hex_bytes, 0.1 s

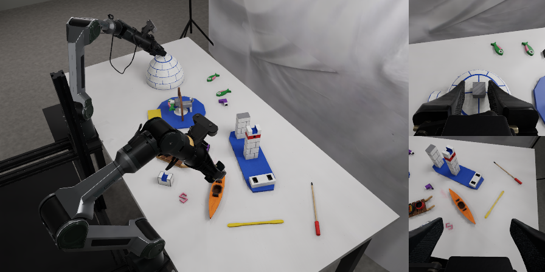R 8 713 654, 45 80 38, 64 0 -77, 100. L -193 861 1463, 72 64 28, 36 0 -93, 35. Camera 1009, 0 69 73, 100 0 0

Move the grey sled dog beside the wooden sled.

80080080080080080000081C821760800800800A52
